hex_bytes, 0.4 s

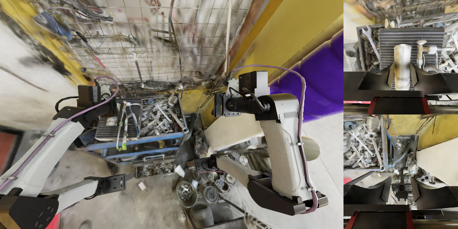R 268 447 232, -8 86 51, 99 2 13, 59. L -284 563 272, -3 78 62, 100 1 3, 47. Camera 731, 8 90 42, 100 -8 0

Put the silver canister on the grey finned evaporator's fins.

8008008008008008005097FF7F27F8800800800FC7
